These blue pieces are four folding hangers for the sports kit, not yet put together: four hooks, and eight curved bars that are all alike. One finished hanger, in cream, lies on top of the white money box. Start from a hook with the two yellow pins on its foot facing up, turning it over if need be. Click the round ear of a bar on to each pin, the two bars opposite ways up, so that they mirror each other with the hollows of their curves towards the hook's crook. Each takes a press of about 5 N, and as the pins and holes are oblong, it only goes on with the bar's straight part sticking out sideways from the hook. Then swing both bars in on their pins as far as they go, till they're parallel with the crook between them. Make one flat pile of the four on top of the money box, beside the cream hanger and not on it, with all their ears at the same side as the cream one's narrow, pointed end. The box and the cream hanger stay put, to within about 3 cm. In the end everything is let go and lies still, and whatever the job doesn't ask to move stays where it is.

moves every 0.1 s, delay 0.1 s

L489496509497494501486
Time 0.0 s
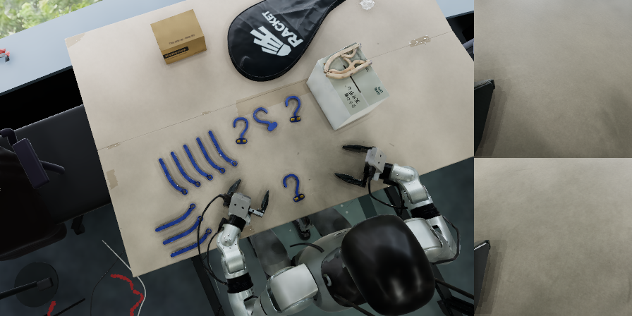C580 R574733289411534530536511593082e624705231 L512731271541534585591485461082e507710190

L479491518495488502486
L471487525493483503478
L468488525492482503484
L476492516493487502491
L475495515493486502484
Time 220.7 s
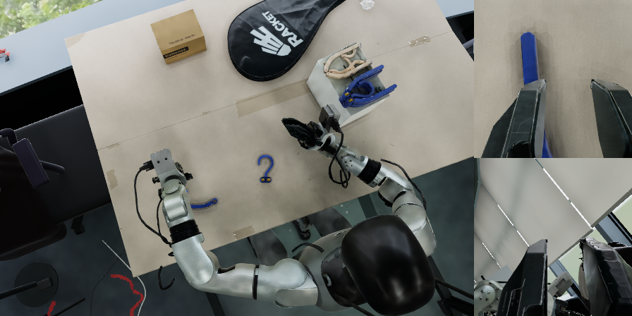C580 R528685304419445522481560578018e602707266 L452726285477581554593501538024e480678222

L488499500502496501500
L490499500501497500500
L491499500501497500500
L491500499501497501500
L493500500501497501500
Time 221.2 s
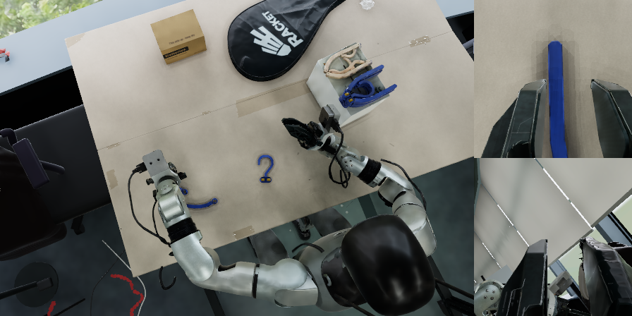C580 R528685304419445522481560578018e602707266 L448726284474580554590500544024e481678224

L495500500
L497500500
L498499500
hold
hold
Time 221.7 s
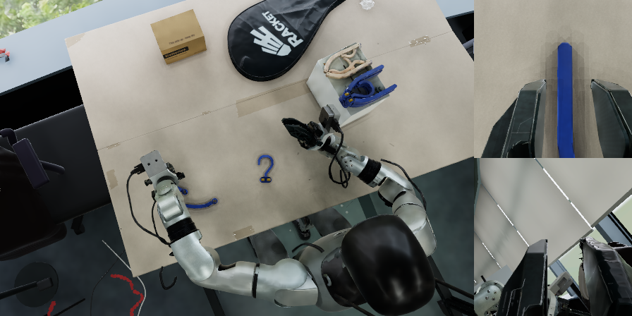C580 R528685304419445522481560578018e602708266 L446727284472579554589500546024e481679224

hold
R500500495507502500508 L499510500
R501499491515503500508 L499521500
R501499488521504500500 L499525500
R501500487523504499500 L500522500
R501500487523504499500 L498513499
R501500487524504499500 L499508499
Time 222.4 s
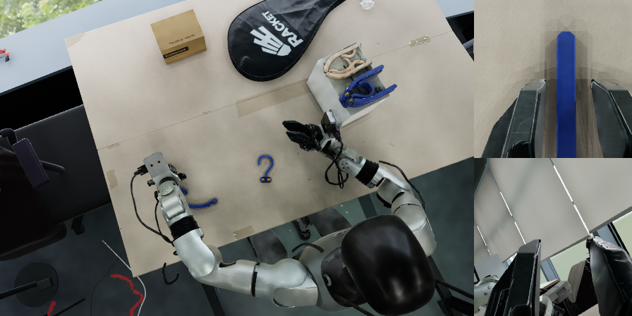C580 R528685300420441513485540590026e601708266 L446734284472579555589500546024e481682225

R500500486524503499500 L499504499500500500488
R500499486524503499500 L500503499499500499488
R500499486523503499500 L501503499499501499480
R500500486523503499500 L501502499499501500486
R500500485524503500500 L501500499499500500491
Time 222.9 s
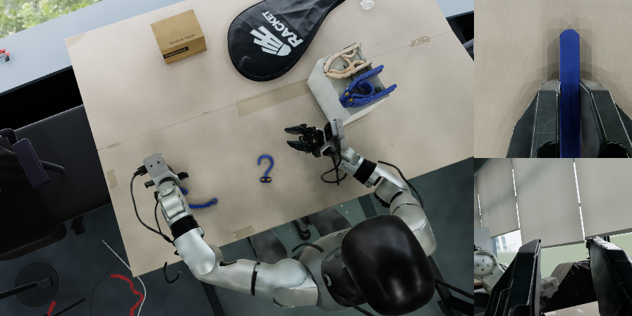C580 R529685295419441497491508599026e600708266 L446735285472579555589500546010e482683226

R500501486524503500500 L501499498499500500491
R500501486524504500500 L501487499500500499491
R501501487524504499500 L501475499
R501501487523504499500 L514471501502504492491
R501501487523503499500 L530474505504510485491
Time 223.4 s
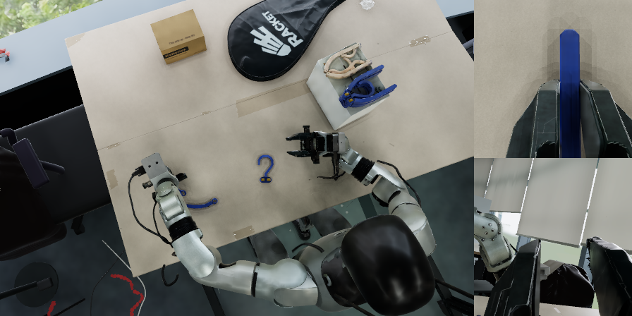C580 R529686289418446481495474596026e598708266 L446731283472580554589501545010e481681225

R501501488524504500500 L540477505505513481491
R501502488524504500500 L543478505505514479491
R501503488524504500500 L544476505505514479491
R501502488523503500500 L543476505505513479491
R501502488523504500500 L543478503505513479491
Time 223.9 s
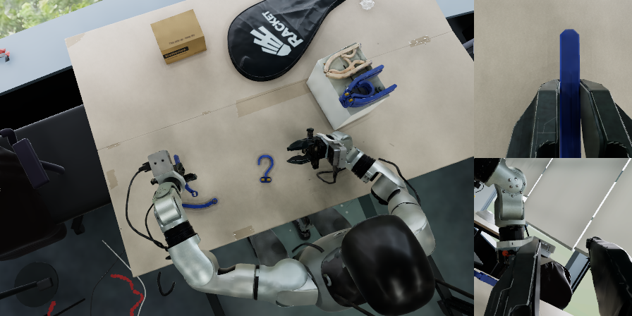C580 R529687283416455468500443582026e598707267 L461721285503580560593475529010e480675222

R501502488523504500500 L543478503505513478491
R502503488523504499500 L542477503506514478491
R502504488523504499500 L542478502505514479491
R502505488523504499500e500504496 L540480501504513480491
R502505489523504500500e498505495 L540481501504513480491
